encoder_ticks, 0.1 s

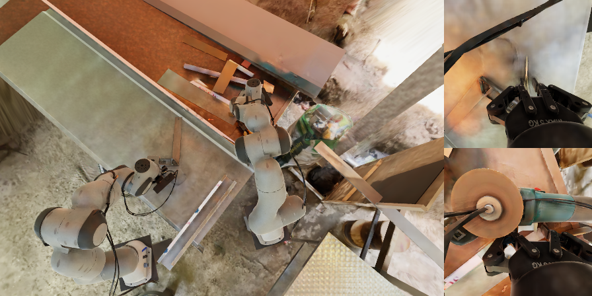R joints 7 41 -18 -105 10 136 -109, 593 -493 -6, -16 -6 -99, -98 -7 16, 65. L joints -4 15 -24 -149 20 162 -73, 368 145 20, 0 0 -100, -47 88 0, 28. Camera 51 -142 1450, 26 -7 -96, -27 -96 0
2123,2519,1843,858,2166,3595,803,65,2007,2222,1776,350,2275,3891,1217,28

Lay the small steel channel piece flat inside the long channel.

2120,2527,1849,860,2172,3602,800,65,1997,2235,1788,354,2289,3901,1206,28
